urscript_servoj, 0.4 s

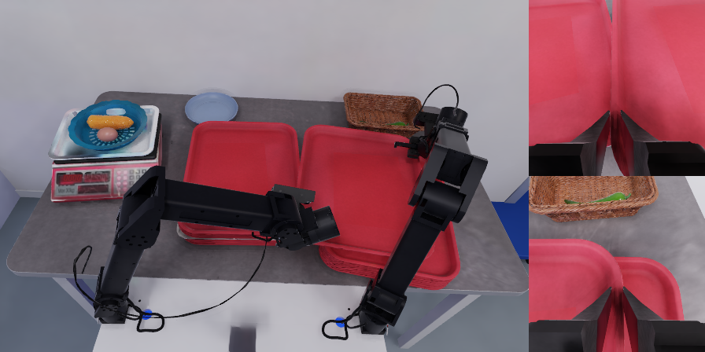R joints -27 106 83 -28 -12 -13, 456 -488 131, 62 -10 -78, -16 -99 0, 13. L joints -80 115 91 -45 -45 -61, 209 -114 134, 73 -11 -67, -15 -99 1, 12. Camera -273 -23 840, 65 -1 -76, 3 -100 4
servoj([-0.4724, 1.8533, 1.4469, -0.4812, -0.2072, -0.2252]) # right
rq_move(217) # right
servoj([-1.4006, 2.0035, 1.5881, -0.7815, -0.7904, -1.0654]) # left
rq_move(221) # left

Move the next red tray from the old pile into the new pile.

servoj([-0.6800, 1.9714, 1.5578, -0.5032, -0.3419, -0.3849]) # right
rq_move(255) # right
servoj([-1.4572, 2.3361, 2.0608, -0.9543, -0.8215, -1.1121]) # left
rq_move(255) # left
